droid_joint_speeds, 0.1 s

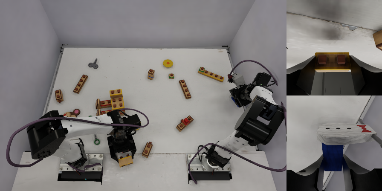R joints -35 94 57 -27 -13 -57, 304 -509 72, 47 -5 -88, 43 -86 28, 32. L joints -64 82 43 -52 15 -77, 15 97 59, -25 -7 -97, 29 -96 0, 64. Camera -167 21 965, 49 -1 -87, 0 -100 1

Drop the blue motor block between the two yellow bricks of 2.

[0.00, 0.00, 0.00, 0.00, 0.00, 0.00, 1.00, 0.00, 0.00, 0.00, 0.00, 0.00, 0.00, 0.76]
